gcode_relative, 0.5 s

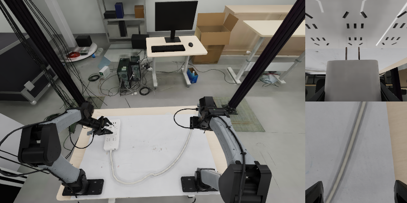R 265 -332 151, 33 -7 -94, -15 -99 2, 74. L 294 200 91, 3 -70 -71, 100 6 -2, 47. Camera -104 -65 803, 66 0 -75, -2 -100 -1

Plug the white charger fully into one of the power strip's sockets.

T1 G91 G1 X0.0 Y0.0 Z0.0 A0.0 B0.0 C0.0 S74.8
T2 G91 G1 X0.4 Y1.1 Z-7.6 A0.1 B0.0 C-0.1 S1.6
